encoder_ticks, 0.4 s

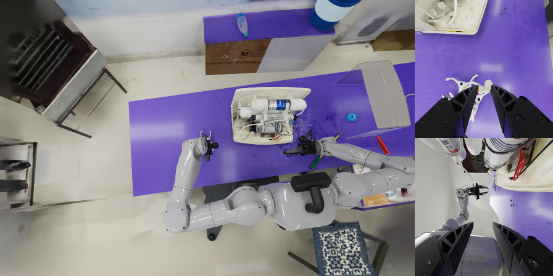R joints -35 -5 -18 -110 110 32 59, 208 -117 304, 0 100 -1, 1 -1 -100, 40. L joints 140 -9 -131 -119 -13 19 -72, 300 307 267, 9 -32 -94, -100 -3 -8, 33. Camera 116 353 1381, 22 -3 -98, -14 -99 0
1649,1988,1848,798,3296,2408,2714,40,3635,1944,555,698,1901,2267,1228,33

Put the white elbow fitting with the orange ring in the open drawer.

1644,1978,1845,797,3304,2402,2709,39,3674,1695,550,552,1872,2112,1241,30
